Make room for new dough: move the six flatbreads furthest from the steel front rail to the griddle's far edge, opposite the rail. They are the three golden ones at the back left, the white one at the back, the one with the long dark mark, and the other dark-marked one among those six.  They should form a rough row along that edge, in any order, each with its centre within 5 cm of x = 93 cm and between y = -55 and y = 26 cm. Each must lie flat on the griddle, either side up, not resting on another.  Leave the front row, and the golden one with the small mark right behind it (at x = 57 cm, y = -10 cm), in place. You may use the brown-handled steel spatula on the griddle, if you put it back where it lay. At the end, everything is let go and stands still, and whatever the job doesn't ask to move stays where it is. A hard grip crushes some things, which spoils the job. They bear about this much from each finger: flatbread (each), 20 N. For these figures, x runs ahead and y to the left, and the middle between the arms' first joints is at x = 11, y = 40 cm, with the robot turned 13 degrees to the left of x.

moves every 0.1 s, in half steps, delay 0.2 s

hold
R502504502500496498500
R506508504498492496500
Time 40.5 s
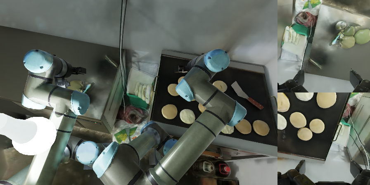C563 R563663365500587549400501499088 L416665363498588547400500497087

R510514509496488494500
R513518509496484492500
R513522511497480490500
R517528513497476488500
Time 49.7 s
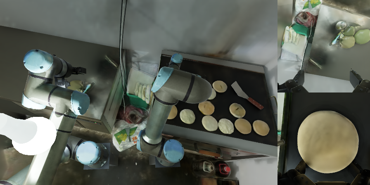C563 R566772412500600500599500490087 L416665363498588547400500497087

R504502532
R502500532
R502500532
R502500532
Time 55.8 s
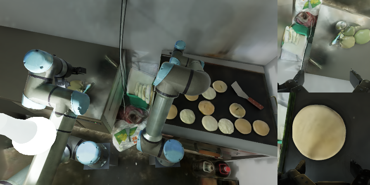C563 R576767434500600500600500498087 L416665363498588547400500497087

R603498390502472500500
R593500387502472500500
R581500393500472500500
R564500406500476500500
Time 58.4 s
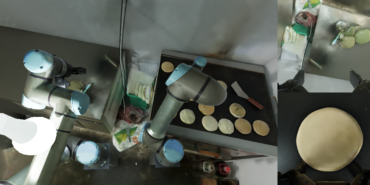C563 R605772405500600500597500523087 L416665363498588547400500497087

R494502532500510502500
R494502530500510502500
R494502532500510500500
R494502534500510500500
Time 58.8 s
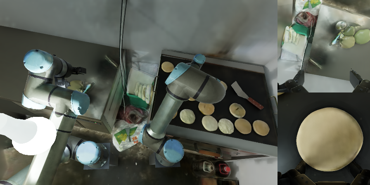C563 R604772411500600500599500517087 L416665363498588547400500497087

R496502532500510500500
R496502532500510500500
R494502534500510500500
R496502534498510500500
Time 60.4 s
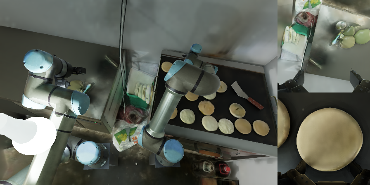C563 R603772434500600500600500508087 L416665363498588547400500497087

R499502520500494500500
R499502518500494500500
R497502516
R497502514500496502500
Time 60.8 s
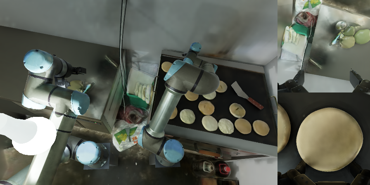C563 R603772437500600500599500511087 L416665363498588547400500497087

R497502512500496500500
R499502512
R499502510498496500500
R499502510
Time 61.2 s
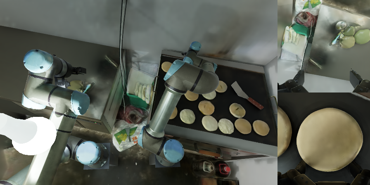C563 R603772439500600500599500514087 L416665363498588547400500497087

R497502510
R497504510500498500500
R498504508
R498502506
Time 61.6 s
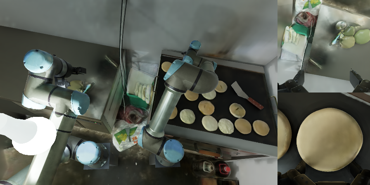C563 R603772441500600500599500516087 L416665363498588547400500497087

R498502506500498500500
R498502506
R498502506500496500500
R498502506
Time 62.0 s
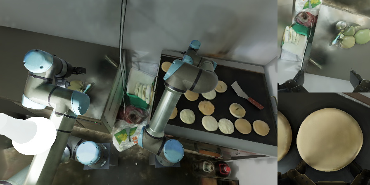C563 R603772442500600500599500517087 L416665363498588547400500497087

R498502506
R500502508
R500502508500498500500
R498504506
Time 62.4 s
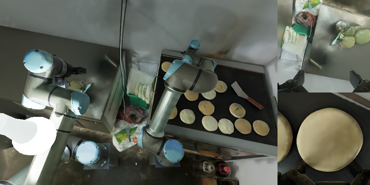C563 R603772443500600500598500518087 L416665363498588547400500497087

R498504506
R498502506
R498502504
hold
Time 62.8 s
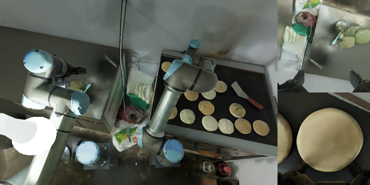C563 R603772444500600500598500519087 L416665363498588547400500497087

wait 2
R496502508500496502500
R493502514500494502500
R491502519500492500500
R493502518500494500500
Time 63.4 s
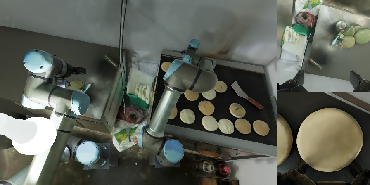C563 R602772445500600500598500520087 L416665363498588547400500497087

R495500514
R495500510
R496500508
R498500504
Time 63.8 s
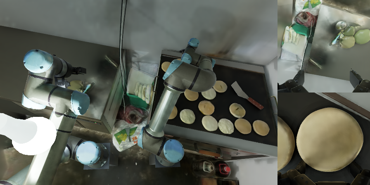C563 R601772448500600500597500523087 L416665363498588547400500497087

R500498502
R500486498
R500474496
R500464494
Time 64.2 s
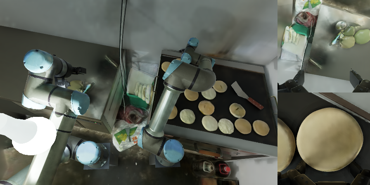C563 R601772449500600500597500523087 L416665363498588547400500497087

R502470496
R502484496
R502494500
R502496500
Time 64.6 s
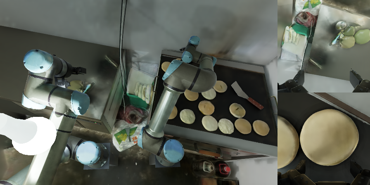C563 R601768448500600500597500523087 L416665363498588547400500497087

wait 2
R504496492
R514494473500504500500
R528492442500512500500
R538490408500520500500
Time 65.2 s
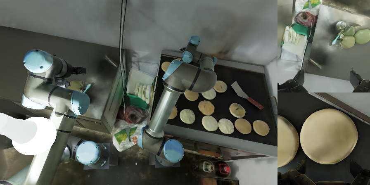C563 R601767447500600500597500524087 L416665363498588547400500497087

R543488380500526500500
R541490358500530500500
R536492342500532500500
R524496331500534500500
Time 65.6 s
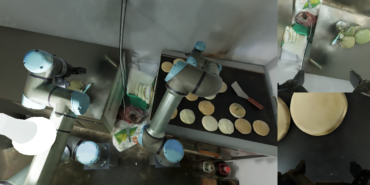C563 R608765429499600500599501511087 L416665363498588547400500497087

R510498326500534500500
R496502329500534498500
R486506341500532498500
R478508358500528500500
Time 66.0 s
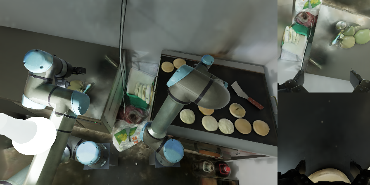C563 R612765398499600500599501489087 L416665363498588547400500497087

R475508382500524500500
R475508412500518500500
R483506447500512500500
R493504476
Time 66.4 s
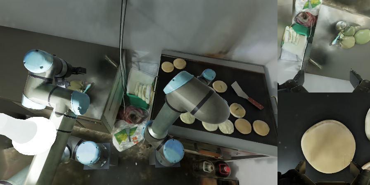C563 R609766375500600500596500473087 L416665363498588547400500497087

R500500494
hold
hold
hold
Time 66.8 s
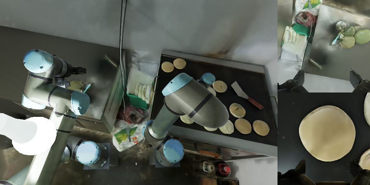C563 R607767368500600500595500468087 L416665363498588547400500497087

R500512500
R500524500
R500534498
R498524498
R500516502
R500512506
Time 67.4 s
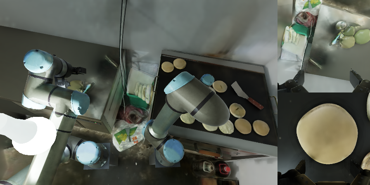C563 R607770368500600500595500468087 L416665363498588547400500497087

R503510514
R507504520
R510500527500498500500
R510500529500494500500
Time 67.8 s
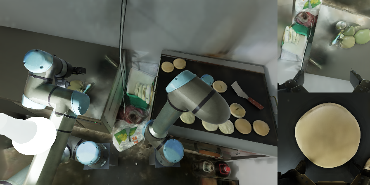C563 R607772369500600500595500468087 L416665363498588547400500497087

R510502531500492500500
R510502531500492500500
R508502531500492500500
R508500531500492500500
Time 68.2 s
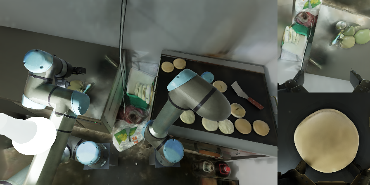C563 R609772375500600500596500472087 L416665363498588547400500497087

R508502531500492500500
R510502531500494500500
R508502531500494500500
R508502533500494500500
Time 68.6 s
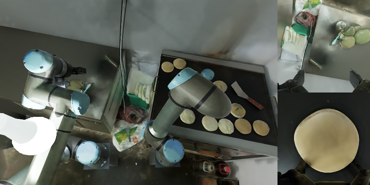C563 R611772380500600500597500476087 L416665363498588547400500497087

R506502532500494500500
R506502532498494500500
R506500530498494500500
R508502531
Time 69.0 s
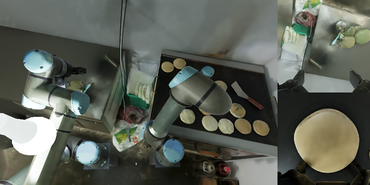C563 R613772386500600500598500480087 L416665363498588547400500497087

R506502530500496500500
R506502530500496502500
R504502532
R506502532500496500500
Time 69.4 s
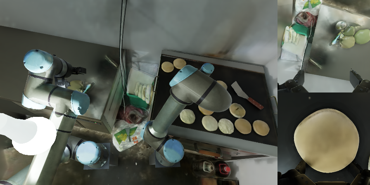C563 R614772392500600500598500483087 L416665363498588547400500497087

R504502532
R506502530500496500500
R504502532
R504502532
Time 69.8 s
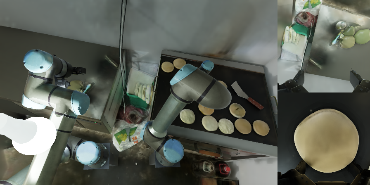C563 R615772397500600500599500485087 L416665363498588547400500497087

R502502532
R504502530500498500500
R504502532
R504502532
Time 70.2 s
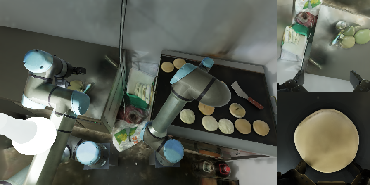C563 R616772403500600500599500486087 L416665363498588547400500497087

R502502532
R502502530
R502502532
R502504530
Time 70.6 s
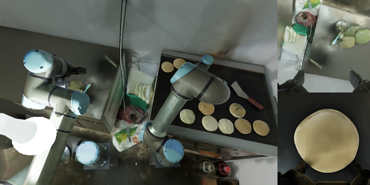C563 R617772409500600500599500486087 L416665363498588547400500497087

R502504528
R503502524
R501502522
R499502514
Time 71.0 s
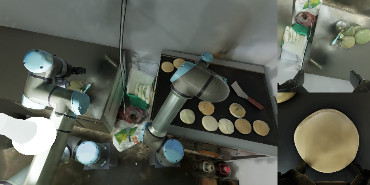C563 R618772415500600500599500486087 L416665363498588547400500497087

R499504512
R501502514
R501502516
R501502516
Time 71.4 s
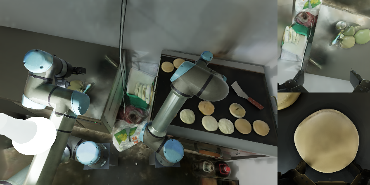C563 R618772417500600500599500486087 L416665363498588547400500497087

R499502514500502500500
R499502512
R499502510
R499504510
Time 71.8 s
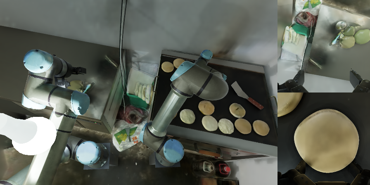C563 R618772420500600500599500486087 L416665363498588547400500497087

R499504510
R500502508
R500502506
R500502506
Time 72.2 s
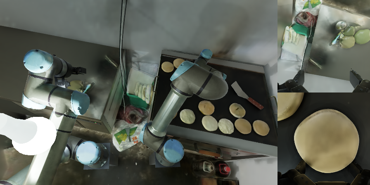C563 R618772422500600500599500486087 L416665363498588547400500497087

R500504504
R500502506
R498502506
R498502506
